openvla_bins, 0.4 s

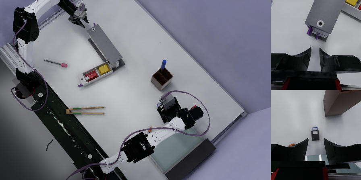R 158 101 1307, -40 -42 82, 82 -55 13, 58. L -277 -368 1398, 68 54 50, -53 83 -18, 30. Camera 1356, 0 -23 -97

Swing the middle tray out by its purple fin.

128 128 128 128 128 128 172 135 136 131 129 128 127 89
